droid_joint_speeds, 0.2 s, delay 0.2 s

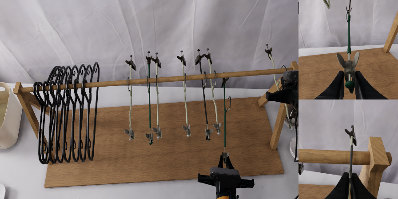R joints -14 113 -106 33 28 -36, 586 -302 333, 90 16 -40, 17 -99 -1, 2. L joints -71 135 -100 -87 -65 61, 386 -134 175, 99 -2 -17, -3 -100 -4, 12. Camera 10 -1 1075, 55 12 -83, 10 -99 -8

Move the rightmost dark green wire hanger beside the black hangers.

[0.00, 0.00, 0.00, 0.00, 0.00, 0.00, 1.00, 0.00, -0.06, 0.40, 0.07, -0.03, -0.37, 1.00]
